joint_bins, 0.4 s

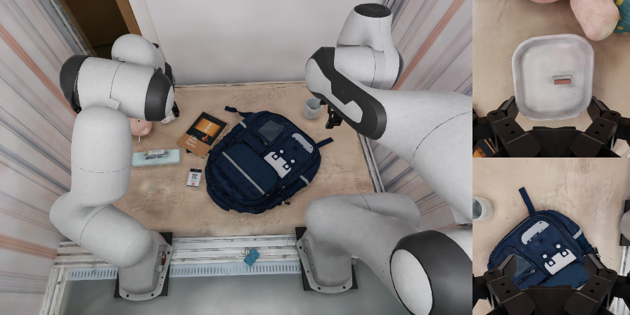R joints 1 -42 0 -153 0 112 46, 327 -300 312, 0 0 -100, -100 0 0, 85. L joints -30 36 26 -112 -27 143 -152, 609 264 32, 0 -1 -100, 86 50 -1, 85. Camera -163 -24 951, 48 1 -88, -3 -100 -2

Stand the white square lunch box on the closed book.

128 128 128 128 128 128 128 255 124 129 131 128 124 128 130 254
